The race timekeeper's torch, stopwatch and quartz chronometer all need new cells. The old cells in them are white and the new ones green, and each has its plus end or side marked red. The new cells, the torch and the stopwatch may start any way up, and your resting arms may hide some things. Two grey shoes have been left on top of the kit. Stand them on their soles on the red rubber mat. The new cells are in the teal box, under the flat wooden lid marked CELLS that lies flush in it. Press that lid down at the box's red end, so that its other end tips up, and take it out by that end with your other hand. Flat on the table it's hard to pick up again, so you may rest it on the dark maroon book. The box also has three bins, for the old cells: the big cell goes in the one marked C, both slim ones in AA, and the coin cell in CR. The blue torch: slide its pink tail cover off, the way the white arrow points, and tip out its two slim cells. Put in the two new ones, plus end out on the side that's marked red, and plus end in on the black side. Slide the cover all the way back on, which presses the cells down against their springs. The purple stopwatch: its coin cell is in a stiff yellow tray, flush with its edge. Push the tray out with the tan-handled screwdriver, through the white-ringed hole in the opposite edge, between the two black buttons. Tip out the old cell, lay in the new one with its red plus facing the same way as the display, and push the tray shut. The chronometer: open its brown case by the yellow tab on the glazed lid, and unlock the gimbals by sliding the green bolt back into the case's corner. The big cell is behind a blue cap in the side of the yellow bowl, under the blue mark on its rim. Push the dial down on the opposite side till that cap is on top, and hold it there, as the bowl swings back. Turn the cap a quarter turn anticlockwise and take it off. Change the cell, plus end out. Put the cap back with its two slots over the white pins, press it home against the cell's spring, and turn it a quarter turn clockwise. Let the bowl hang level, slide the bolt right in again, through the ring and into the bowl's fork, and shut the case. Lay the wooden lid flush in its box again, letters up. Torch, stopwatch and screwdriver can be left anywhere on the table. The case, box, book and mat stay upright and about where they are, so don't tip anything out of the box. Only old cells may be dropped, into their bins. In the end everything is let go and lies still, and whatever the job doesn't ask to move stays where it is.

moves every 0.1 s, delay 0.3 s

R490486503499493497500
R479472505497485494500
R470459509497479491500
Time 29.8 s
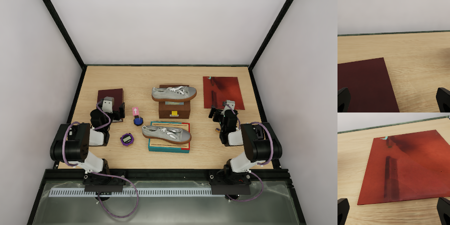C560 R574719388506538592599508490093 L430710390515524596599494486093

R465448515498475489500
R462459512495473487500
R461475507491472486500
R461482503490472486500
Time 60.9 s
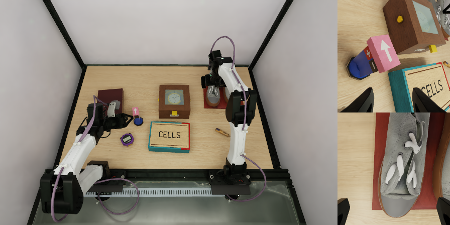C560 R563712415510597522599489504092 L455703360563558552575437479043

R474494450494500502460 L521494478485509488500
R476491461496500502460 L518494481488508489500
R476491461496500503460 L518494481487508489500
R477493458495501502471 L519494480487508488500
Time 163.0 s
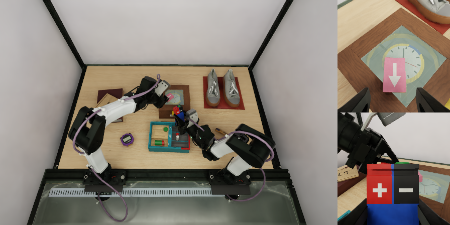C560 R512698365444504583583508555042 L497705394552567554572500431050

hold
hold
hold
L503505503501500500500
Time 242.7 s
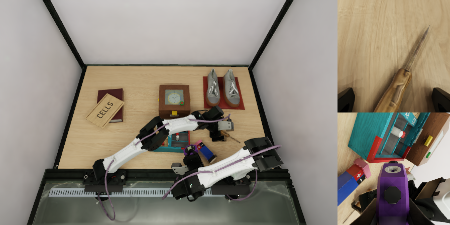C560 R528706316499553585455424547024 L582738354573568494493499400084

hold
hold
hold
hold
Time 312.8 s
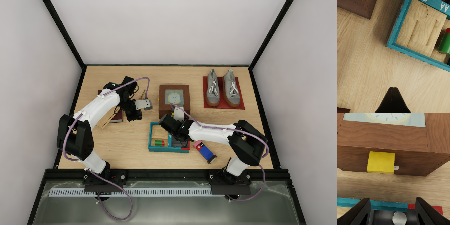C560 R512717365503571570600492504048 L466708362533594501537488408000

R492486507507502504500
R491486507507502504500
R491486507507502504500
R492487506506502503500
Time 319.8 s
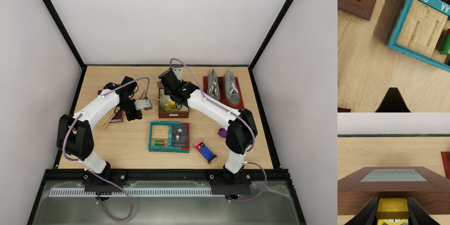C560 R508679403501560580600498500030 L466708362533594501537488408000

R501489540506501500500
R501492542506501500500
R501497539506501500500
R501498539506501500500
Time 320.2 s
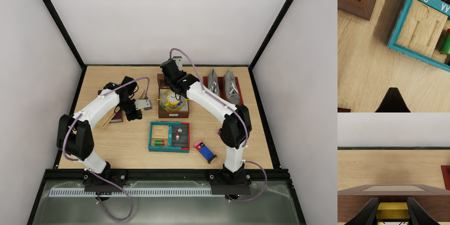C560 R508674414501557582600498500030 L466708362533594501537488408000

R501500531505501500500
R501503526504501500500
R501504523503501500500
R501505524503501500500
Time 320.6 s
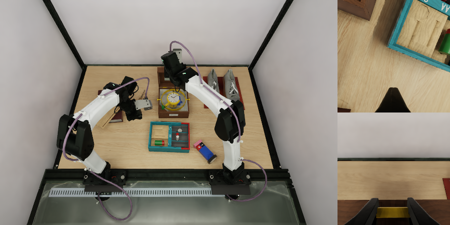C560 R508673423501554584600498500030 L466708362533594501537488408000

R501505523503501500500
R501506520503501500500
R501506518
R501506518
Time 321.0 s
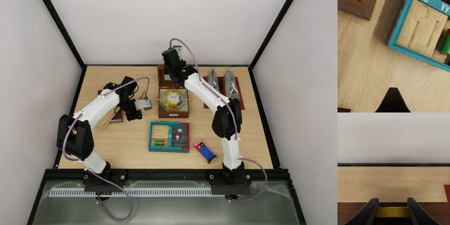C560 R508673428501552585600498500030 L466708362533594501537488408000

R501507518
R501507516
R501506512
R501506509
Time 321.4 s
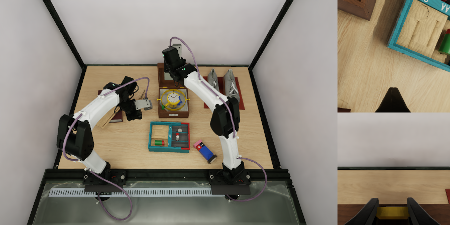C560 R508673432501551586600498500030 L466708362533594501537488408000

R501506507
R501506507
R501506506
R501506506
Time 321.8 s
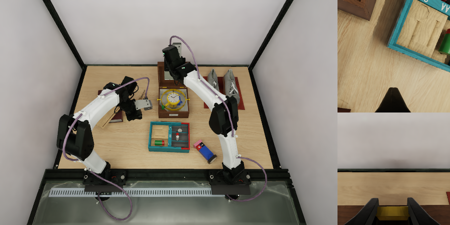C560 R508673433501551586600498500030 L466708362533594501537488408000

R501506504
R501505503
R501505501
R501505500
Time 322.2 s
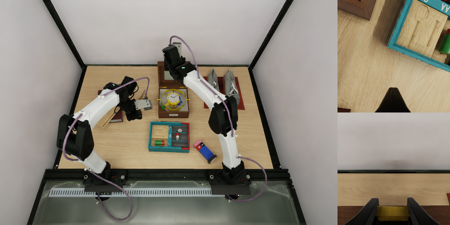C560 R508673434501550587600498500030 L466708362533594501537488408000

R501505499
R501505498
R501505498
R501505498
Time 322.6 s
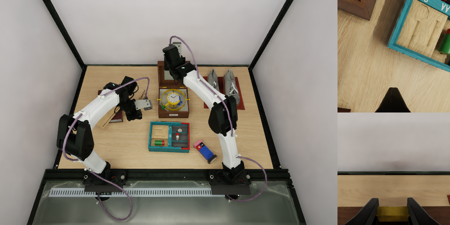C560 R508673435501549587600498500030 L466708362533594501537488408000

R501504498
R501504498
R501504498
R501504498
R501504498
R501504498
R501504498
R501504498
R501504498
R501504498
R501504498
R501504498499501500520
R501504499499501500520
R501502499500500499514
R499495501
R499493502503499499500
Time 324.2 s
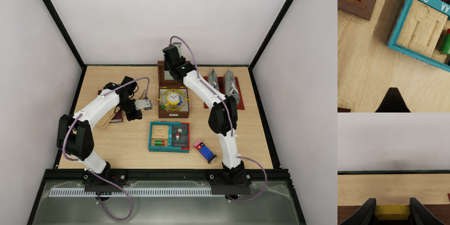C560 R508676434502552586600499499049 L466708362533594501537488408000

R499493502503499499500
R500487488
R500480475502499500500
R503474462500500500500
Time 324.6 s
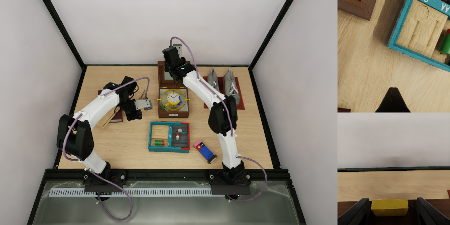C560 R508676434502552586600499498049 L466708362533594501537488408000

R512474459493505503500
R519476462489509507500
R528480470486514510500
R532481474485516512500
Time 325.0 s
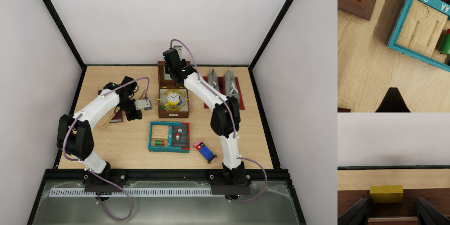C560 R509675428503553585600497499049 L466708362533594501537488408000

R531484477485515513500 L511501510500496502500
R530495480485514512500 L522502520500492505500
R525505481484512510500 L531503528501488506500
R521511482484511509500 L537506534500486508500
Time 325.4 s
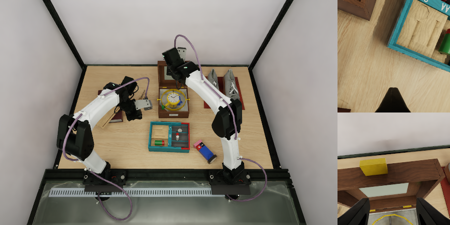C560 R515672421508564576599504486049 L466708362533594501537488408000

R518511483484510510500 L535509535500483509500
R518512484485510510500 L533507537501482509500
R518512484485510510477 L532508535501482509500
R518511484486511510477 L531508533501482509500
